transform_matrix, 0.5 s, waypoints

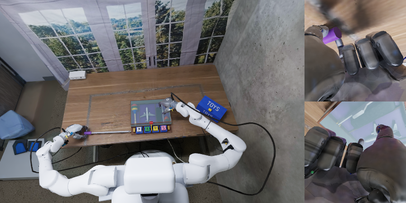R 516 -94 145, -4 10 -99, -95 -32 0, 39, tips -47 -143 242, -44 -191 242, -15 -141 140, 8 -146 132, 23 -149 128. L 369 515 29, 2 -26 -96, 100 7 0, 19, tips -59 147 229, -60 174 230, -27 144 136, -6 144 133, 13 147 129. Camera -112 -8 1353, 51 0 -86, 0 -100 0
right matrix: 0.315 -0.948 -0.037 0.516 -0.943 -0.317 0.102 -0.094 -0.109 0.002 -0.994 0.145; gripper: 0.039; thumb: -0.047 -0.143 0.242; index: -0.044 -0.191 0.242; middle: -0.015 -0.141 0.140; ring: 0.008 -0.146 0.132; little: 0.023 -0.149 0.128
left matrix: -0.069 0.997 0.020 0.369 0.962 0.072 -0.262 0.515 -0.263 0.001 -0.965 0.029; gripper: 0.019; thumb: -0.059 0.147 0.229; index: -0.060 0.174 0.230; middle: -0.027 0.144 0.136; ring: -0.006 0.144 0.133; little: 0.013 0.147 0.129

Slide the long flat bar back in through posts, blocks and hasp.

right matrix: 0.131 -0.991 -0.036 0.485 -0.945 -0.136 0.296 -0.172 -0.298 -0.005 -0.954 0.134; gripper: 0.010; thumb: -0.040 -0.157 0.238; index: -0.038 -0.173 0.237
left matrix: -0.093 0.995 0.027 0.370 0.963 0.097 -0.253 0.487 -0.255 0.002 -0.967 0.030; gripper: 0.000
